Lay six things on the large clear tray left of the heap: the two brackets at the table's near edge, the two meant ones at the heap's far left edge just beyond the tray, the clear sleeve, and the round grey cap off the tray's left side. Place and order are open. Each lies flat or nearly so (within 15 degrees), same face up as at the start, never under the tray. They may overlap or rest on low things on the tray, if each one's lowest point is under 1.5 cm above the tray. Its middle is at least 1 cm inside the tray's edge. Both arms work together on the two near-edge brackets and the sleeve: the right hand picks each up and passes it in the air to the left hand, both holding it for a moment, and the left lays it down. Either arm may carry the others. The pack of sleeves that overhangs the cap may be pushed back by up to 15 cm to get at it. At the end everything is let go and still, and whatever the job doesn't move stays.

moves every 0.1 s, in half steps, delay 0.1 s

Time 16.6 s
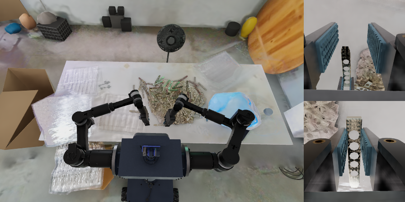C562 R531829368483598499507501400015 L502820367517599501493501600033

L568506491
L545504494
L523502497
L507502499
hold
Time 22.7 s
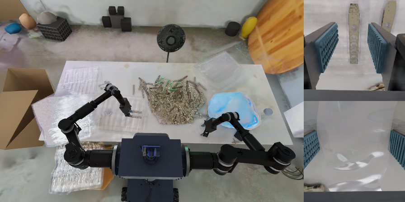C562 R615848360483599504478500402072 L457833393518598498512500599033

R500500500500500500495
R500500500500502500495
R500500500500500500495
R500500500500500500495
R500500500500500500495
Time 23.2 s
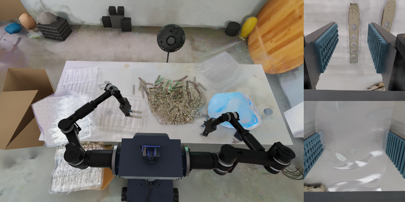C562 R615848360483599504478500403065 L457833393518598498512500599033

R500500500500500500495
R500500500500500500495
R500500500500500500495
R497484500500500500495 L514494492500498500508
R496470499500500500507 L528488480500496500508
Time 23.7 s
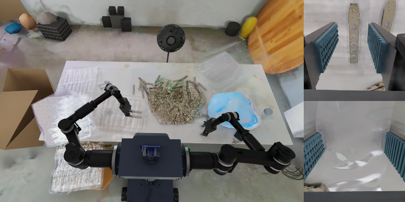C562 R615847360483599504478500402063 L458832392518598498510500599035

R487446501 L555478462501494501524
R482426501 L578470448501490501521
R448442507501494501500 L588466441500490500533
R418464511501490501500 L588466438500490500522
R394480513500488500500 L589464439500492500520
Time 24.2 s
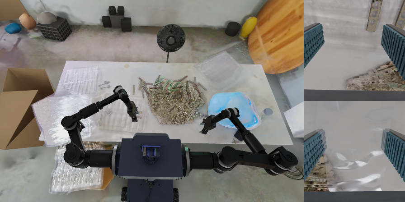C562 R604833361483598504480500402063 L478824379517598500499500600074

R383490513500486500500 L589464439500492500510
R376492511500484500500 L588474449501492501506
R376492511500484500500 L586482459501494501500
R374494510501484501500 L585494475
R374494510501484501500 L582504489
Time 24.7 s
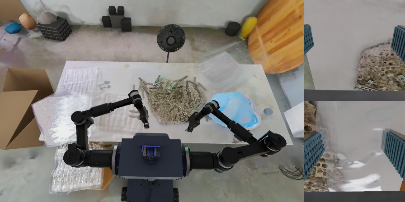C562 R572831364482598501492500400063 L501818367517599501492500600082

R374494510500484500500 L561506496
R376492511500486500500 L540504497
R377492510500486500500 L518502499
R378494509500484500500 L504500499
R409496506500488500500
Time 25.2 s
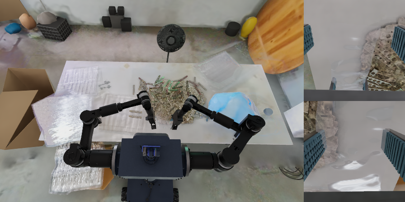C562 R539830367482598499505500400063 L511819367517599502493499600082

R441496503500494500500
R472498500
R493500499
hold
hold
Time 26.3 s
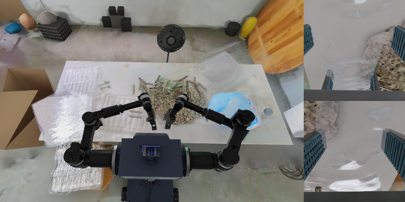C562 R531829367482598499508500400063 L512828367517599501493500600081

L501514499500500500495
L500504500500500500495
L500500500500500500495
L500500500500500500495
L501500501500500500495
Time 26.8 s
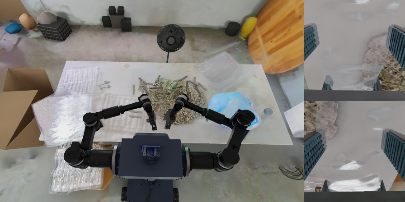C562 R531829367482598499508500400063 L512830367517598501493500600071

L501500501500500500495
L500500500500500500495
L500500500500500500495
L500500500500500500495
L500500500500500500495
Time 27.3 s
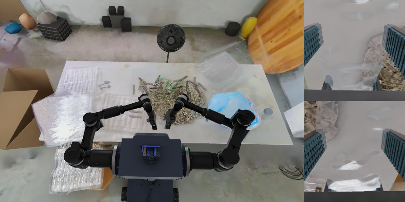C562 R532829368482598499508500400063 L513830367518598501492500600065

L500500500500500500495
R500500500500500500522 L500500500500500500507
R500498500500500500522
R500498500500500500516
R500500500500500500505
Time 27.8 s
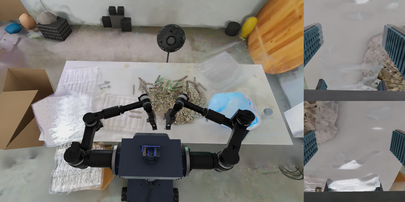C562 R531829368482598499508500400083 L513830367518598501492500600065

R510494501 L479500499
R521488501 L455500497
R548474503 L417504504500504500500
R569464504 L387508511500506500500
R589460504 L376508517500506500500
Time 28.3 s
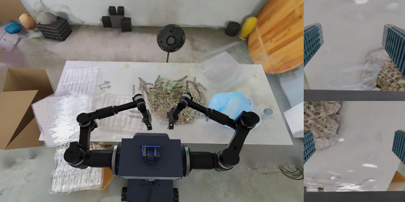C562 R541824368482598499508500400083 L496830367517598501496500600065

R600458501 L374510518500510500500
R602458503 L371512518500510500500
R598460501 L373510520500508500500
R571472500 L373510520500508500500
R547482501 L373510520500508500500
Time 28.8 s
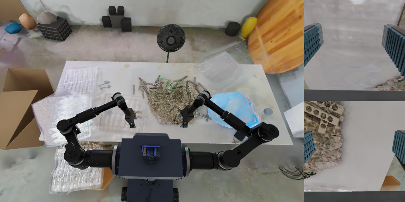C562 R566814368482598499507500400083 L462833372517599499508499600065

R521492499 L397522516500506500500
R506498500 L421534511500504500500
R500498500 L459548504
L489560500
L499546499
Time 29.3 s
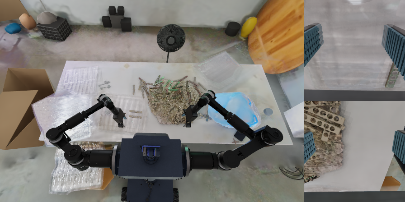C562 R568813368482598499507500400083 L445843374517598499512499599065

L500526500
L501510501
hold
hold
hold
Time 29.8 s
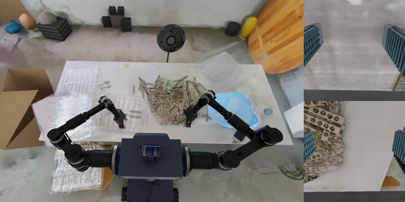C562 R568813368482598499507500400083 L445847374517598498512500599065

L500500500500500500520
L499500499500500500520
L500500500500500500516
L500500500500500500505
L500486497
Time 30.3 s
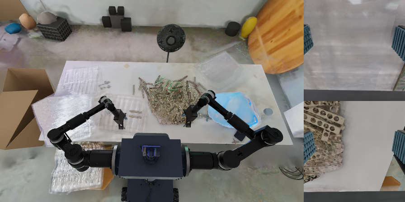C562 R568813368482598499507500400083 L445847374517598498512500599083

L500472500
L500448506501502501500
L501430510501504501500
L520446542510520510491
L535466572517534517491
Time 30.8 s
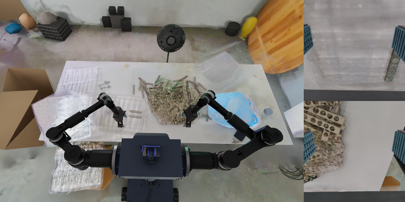C562 R568813368482598499507500400083 L447835378514599500519497598081

L550480586521544521482
L554488596523548523490
L557488599523548523483
L557488599524548524489
L558488598524550524482
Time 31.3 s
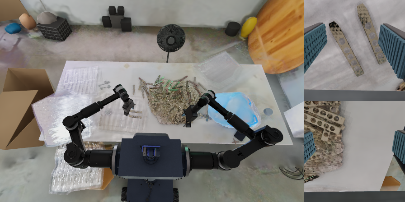C562 R568813368482598499507500400083 L460831404497598520562487578049

L558488598523548523491
L557488599523548523489
L557490599524548524500
L558490598524548524500
L557488596523548523500
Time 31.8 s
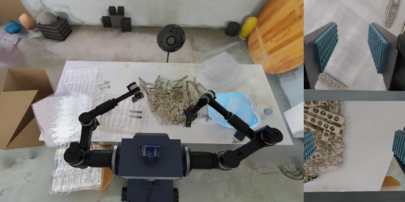C562 R568813368482598499507500400083 L475827433490589545593492536034

L548500588520540520500
L540512579517532514500
L521522549510516507500
L504526521
L499516507
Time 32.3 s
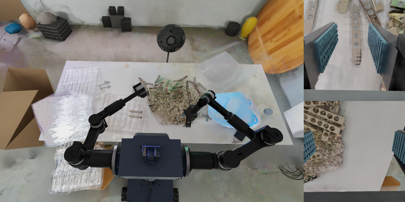C562 R568813368482598499507500400083 L482830450493582557599500513034

L500504500
hold
hold
L500510506
L500520508
L503540511504496501500
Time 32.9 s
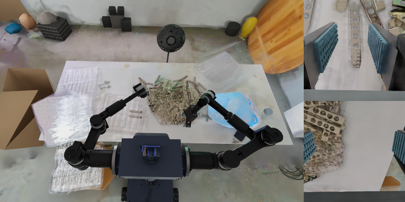C562 R568813368482598499507500400083 L482833451493582557599500513034

L504556518507492501500
L506548511506496500500
L504534504
L501524504501500501495
L500518503500498500495
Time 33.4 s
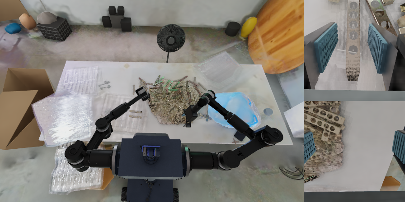C562 R568813368482598499507500400083 L483844454490579561599500517033

L500510500500500500495
L500502500500500500495
L500500500500500500495
L500500500500500500495
L500500500500500500495
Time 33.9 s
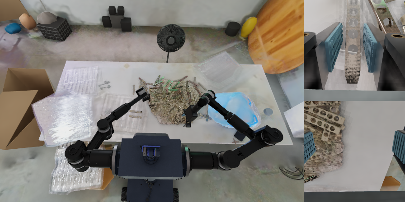C562 R568813368482598499507500400083 L483845454490579561599500517023

L500500500500500500495
L500500500500500500495
L500500500500500500495
L500500500500500500495
L500500500500500500495
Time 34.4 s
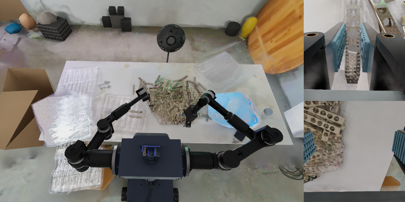C562 R568813368482598499507500400083 L483845454490579561599500517015

L500500500500500500495
L500488497500500500495
L501478496500500500507
L494464486
L489452475501502501500
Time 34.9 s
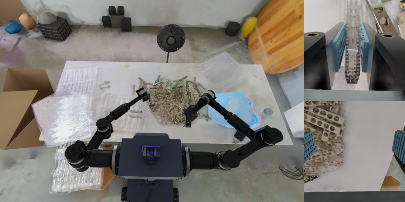C562 R568813368482598499507500400083 L483841452490579560599500516014

L465470445504510501500
L445492414506516500500
L431502408507516501500
L429506412507514501500
L456524442504508501500
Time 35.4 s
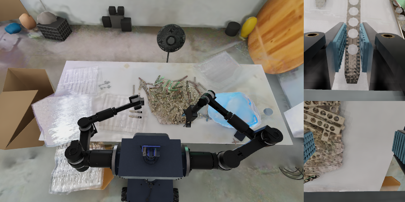C562 R568813368482598499507500400083 L472836431498575566600499503014

L475542475501502501500
L493536487
L499522496
L500510500
hold
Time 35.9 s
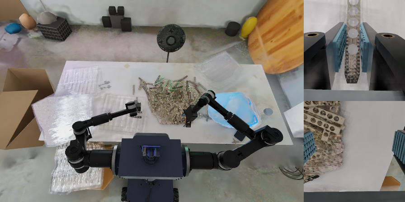C562 R568813368482598499507500400083 L468844427498575566600500502014

hold
hold
L500500500500500500520
L500498500500500500520
L500500500500500500515
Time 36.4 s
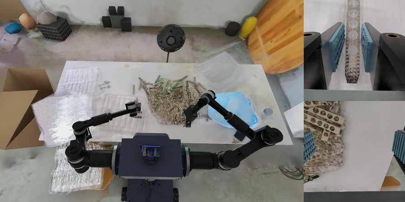C562 R568813368482598499507500400083 L468844427498575566600500502030

hold
L500484497
L500468497
L497446503
L494428508497500500500
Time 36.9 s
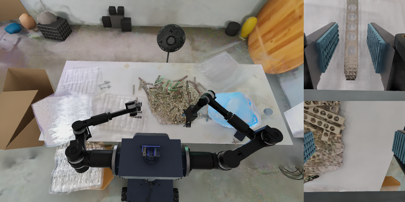C562 R568813368482598499507500400083 L469838427498575566600500502032

L487444552494502500500
L477468593493502499500
L473478612492500497500
L473480617490500499500
L476492609490500499500
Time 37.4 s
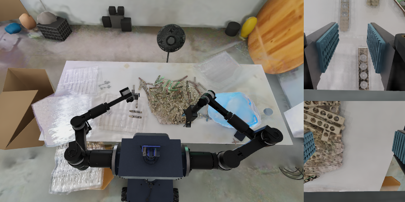C562 R568813368482598499507500400083 L462828450499580560600501500032

L482502598493500499500
L489516562
L499528527
L503518508
L503504500
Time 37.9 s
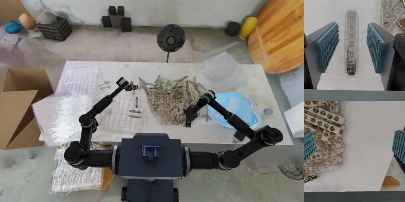C562 R568813368482598499507500400083 L460831465500582557600500500032

hold
hold
L499512501
L500522503
L497540506
L497556508500498500500
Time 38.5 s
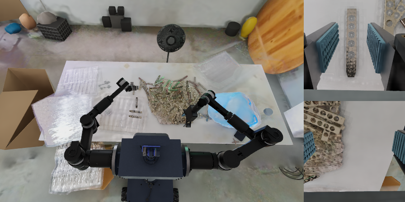C562 R568813368482598499507500400083 L459836466500582558600500500032

L497550506
L500534503
L500522503500500500495
L501518501500500500495
L501510501500500500495
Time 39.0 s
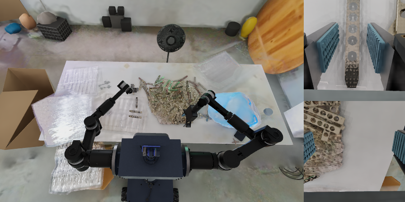C562 R568813368482598499507500400083 L459845467499582557600500501027

L501502499500500500495
L500500500500500500495
L499500501499500501495
L501500499500500500495
L501500499500500500495
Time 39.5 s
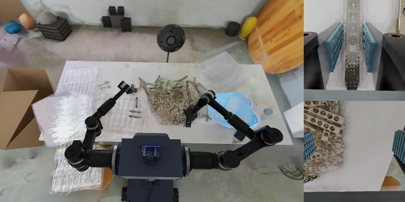C562 R568813368482598499507500400083 L460845467500582557600500501019

L497500500499500501495
L500500500500500500495
L501500501500500500495
L500500500500500500495
L499500499500500500507
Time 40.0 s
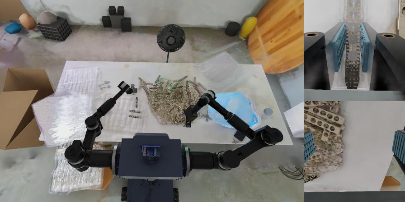C562 R568813368482598499507500400083 L459846467499582557600500501015

hold
hold
hold
L500486500
L500472500
L496460482
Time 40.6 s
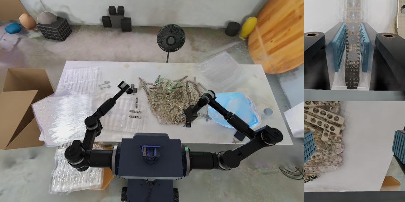C562 R568813368482598499507500400083 L459843466499582557600500501015

L490452462
L476470422
L467492385
L460498378
L462498380
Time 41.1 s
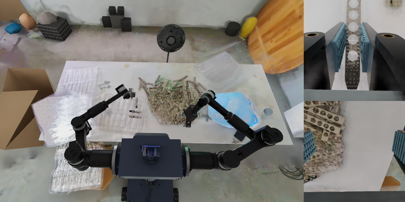C562 R568813368482598499507500400083 L455836443500582557600500501015

L475520415
L483540452
L490536479
L497526494
L501512499
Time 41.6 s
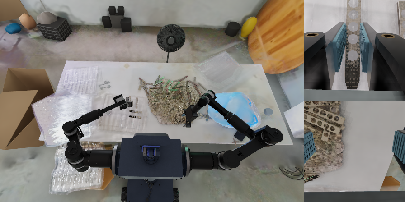C562 R568813368482598499507500400083 L450843431499582557600500501015

hold
hold
hold
L500500500500500500520
L500500500500500500520
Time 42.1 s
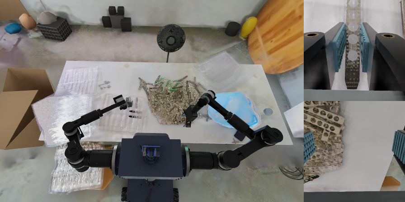C562 R568813368482598499507500400083 L450843430499582557600500501019

L500500500500500500515
hold
L500484497
L500470497
L494442494
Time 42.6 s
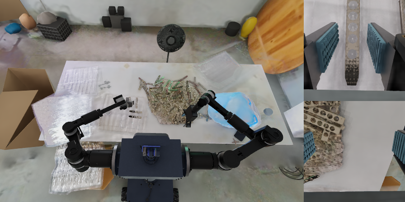C562 R568813368482598499507500400083 L451841430499582557600500501032

L490420490
L462414487
L436416484
L441440489
L460462492
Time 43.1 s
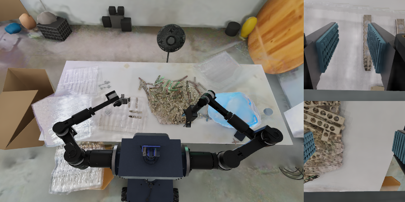C562 R568813368482598499507500400083 L440821427499582557600500501032

L480480497
L496494499
hold
hold
hold
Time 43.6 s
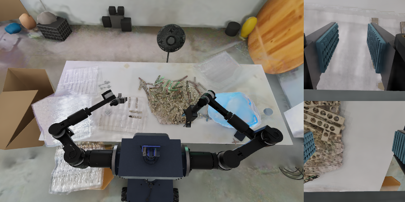C562 R568813368482598499507500400083 L438818426499582557600500501032

hold
hold
hold
hold
hold
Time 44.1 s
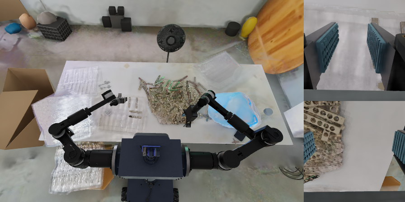C562 R568813368482598499507500400083 L438818426499582557600500501032

hold
hold
hold
hold
hold
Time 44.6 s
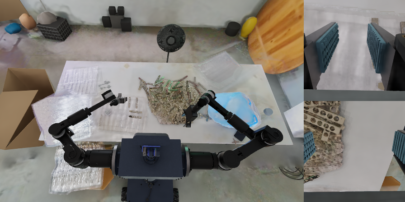C562 R568813368482598499507500400083 L438818426499582557600500501032

done
